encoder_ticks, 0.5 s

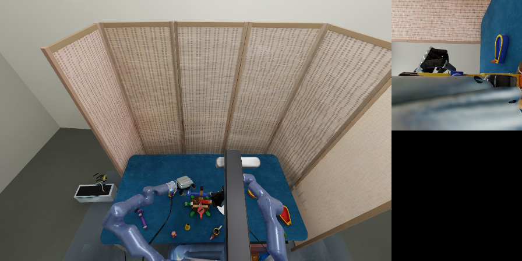R joints 85 -79 4 -46 167 65 -89, 427 11 200, 33 94 2, 3 1 -100, 21, tips -33 85 129, -31 129 131, -28 83 92, -42 84 79, -72 97 93. L joints -56 -60 -24 -85 -38 -23 -244, 420 151 221, -41 -23 -88, 65 -76 -10, 39, tips 17 81 124, 15 139 128, 15 85 84, 29 85 71, 58 99 87. Camera -56 73 1302, 70 4 -72, 5 -100 0
3020,1151,2099,1529,3947,2783,1041,21,-33,85,129,-31,129,131,-28,83,92,-42,84,79,-72,97,93,1411,1364,1779,1076,1615,1791,-733,39,17,81,124,15,139,128,15,85,84,29,85,71,58,99,87

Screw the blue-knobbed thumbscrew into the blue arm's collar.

3020,1151,2101,1529,3948,2785,1043,38,-34,84,130,-32,136,132,-28,83,92,-42,84,79,-72,97,93,1411,1364,1779,1076,1615,1791,-733,0,17,81,124,15,139,128,15,85,84,29,85,71,58,99,87
